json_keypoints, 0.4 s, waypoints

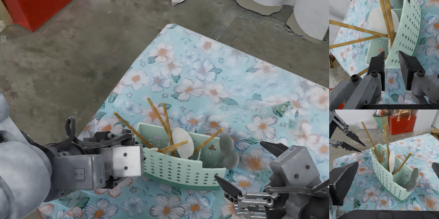R 469 -157 293, 31 85 -43, 94 -35 0, 95. L 437 10 198, 70 -17 -70, -67 -50 -55, 21. Camera 159 -217 868, 47 30 -83, 54 -84 0
{"right": {"points": [431.0, -258.6, 344.4, 414.6, -136.8, 293.2, 522.6, -176.7, 293.1]}, "left": {"points": [353.2, 31.0, 282.0, 423.0, 0.2, 187.2, 450.4, 20.7, 209.6]}}

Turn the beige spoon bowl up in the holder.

{"right": {"points": [430.8, -258.6, 344.0, 414.3, -136.7, 293.1, 522.5, -176.7, 292.9]}, "left": {"points": [381.4, 24.2, 250.4, 454.0, -5.8, 157.5, 480.1, 14.0, 180.1]}}
